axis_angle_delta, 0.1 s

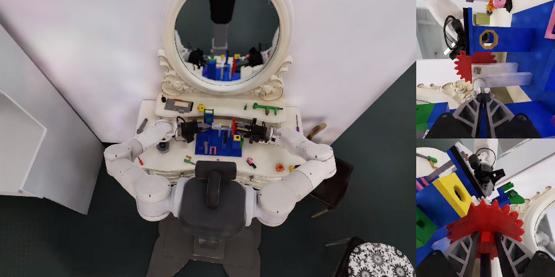R 472 -112 113, 24 96 -13, 49 0 87, 22. L 473 34 111, 23 -96 -16, -3 16 -99, 0. Camera -199 12 1242, 47 2 -88, 6 -100 1

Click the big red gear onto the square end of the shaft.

right position: -0.2 0.7 0.0; rotation: 0.23 0.15 0.96 0.5; gripper: 0.0
